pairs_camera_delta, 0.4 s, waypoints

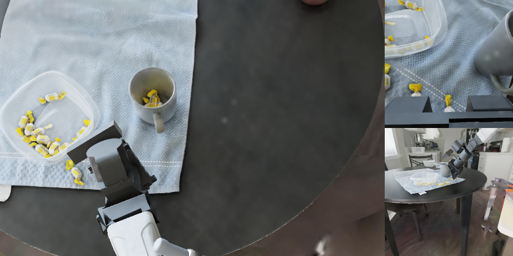R -110 86 1008, -14 -35 93, 86 -51 -7, 10. Camera 1003, 0 -36 -93

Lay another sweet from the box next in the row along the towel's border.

position x=-2 y=+4 z=+6 rotation rx=+0.3 ry=-1.0 rz=+0.0 grip=-10
